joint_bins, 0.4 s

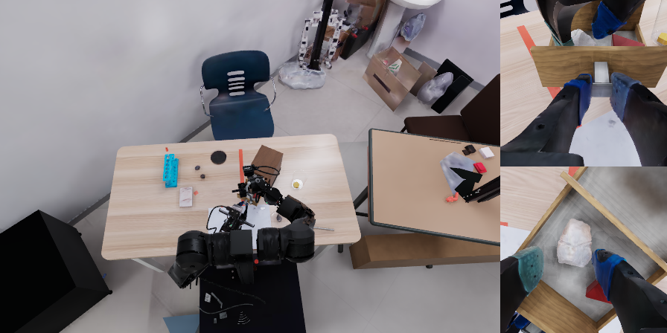R joints 38 17 -55 86 40 -40 -76, 320 -26 133, 28 15 -95, 17 -98 -11, 36. L joints 11 -22 46 90 -13 16 -12, 259 -7 137, 84 -50 -21, -51 -86 0, 12. Camera -188 -4 1346, 46 -3 -89, -7 -100 -1

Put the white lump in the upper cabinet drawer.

110 164 141 183 131 121 130 96 128 128 128 128 128 128 128 0
